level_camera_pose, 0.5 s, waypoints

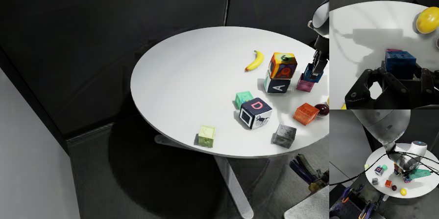R 567 574 720, 0 100 -1, -45 -1 -89, 66. Camera 655, -6 71 70, 100 9 0
R642644430500600499455499411066

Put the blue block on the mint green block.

R642644431501600500454500411008
